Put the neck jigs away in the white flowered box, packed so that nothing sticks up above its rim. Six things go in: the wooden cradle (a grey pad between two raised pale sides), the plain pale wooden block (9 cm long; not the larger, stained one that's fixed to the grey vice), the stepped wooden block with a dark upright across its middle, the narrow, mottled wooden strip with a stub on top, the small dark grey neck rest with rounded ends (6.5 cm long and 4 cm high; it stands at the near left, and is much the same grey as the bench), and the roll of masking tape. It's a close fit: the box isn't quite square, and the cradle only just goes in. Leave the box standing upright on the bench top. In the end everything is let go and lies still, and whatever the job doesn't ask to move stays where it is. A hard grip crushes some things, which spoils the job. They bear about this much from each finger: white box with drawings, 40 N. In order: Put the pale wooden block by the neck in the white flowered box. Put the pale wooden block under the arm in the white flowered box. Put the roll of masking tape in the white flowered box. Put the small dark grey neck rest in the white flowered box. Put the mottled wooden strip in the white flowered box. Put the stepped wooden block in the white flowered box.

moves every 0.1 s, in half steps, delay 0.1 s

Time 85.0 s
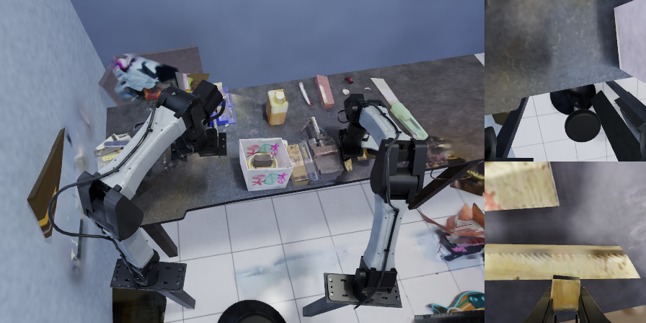C559 R589723388505600496495496400017 L471678363506599511600493504098

R500370522516462503490
R494360522520454504490
R490356519524450506490
R478360516528448504490
R467368511528446504490
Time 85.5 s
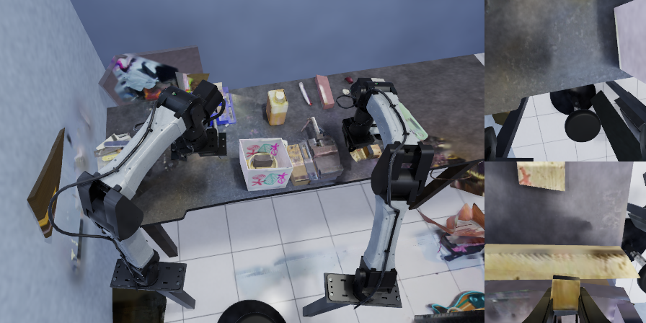C559 R589705388504600497519497402017 L471678363506599511600493504098

R453380504528446502490
R438390503528446502490
R422406497526446502490
R414416494524446500490
R409432488520446500490
